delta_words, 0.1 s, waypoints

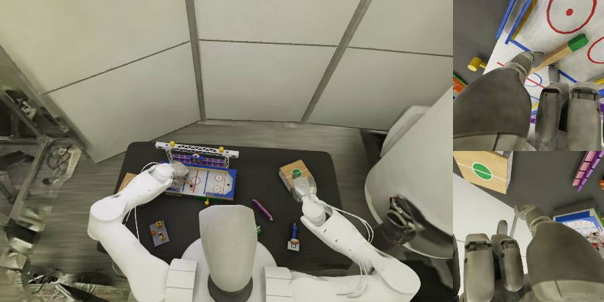R 333 1103 530, 9 86 49, -14 50 -85, 21, tips -48 -75 196, -44 -103 195, -28 -73 99, -8 -77 94, 10 -84 84. L -197 1257 622, 0 100 1, 29 -1 96, 15, tips -46 81 191, -45 104 189, -28 77 99, -7 79 94, 11 85 83. Camera 1320, 2 84 54, 100 -2 0

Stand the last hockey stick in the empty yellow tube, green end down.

R away 1 tipaway 0 open 1t500499500i500501499r500500500 L down 2 tipaway 0 close 1r500500500
